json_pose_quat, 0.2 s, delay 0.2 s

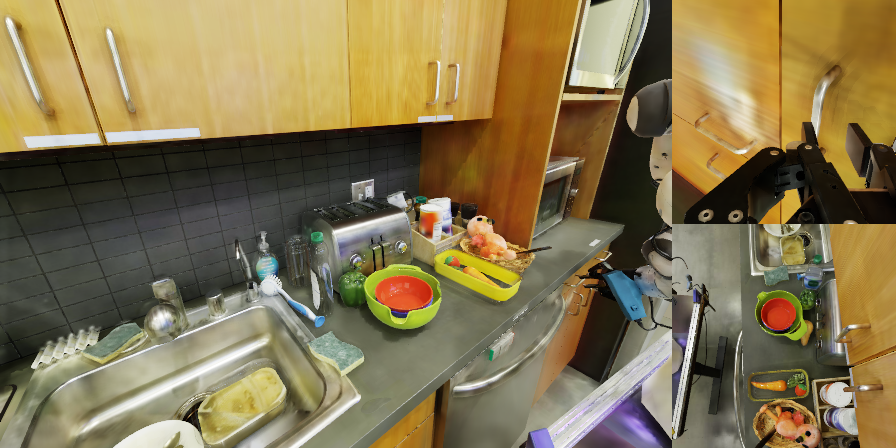R 341 -518 72, 81 -25 -53, 56 7 83, 28. Camera -16 584 630, 85 -39 -35, -44 -90 -6
{"arm": {"position": [0.341, -0.518, 0.072], "rotation": [0.422, 0.638, 0.597, 0.240], "gripper": 0.028}}

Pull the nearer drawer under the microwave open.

{"arm": {"position": [0.365, -0.533, 0.048], "rotation": [0.423, 0.642, 0.597, 0.229], "gripper": 0.029}}
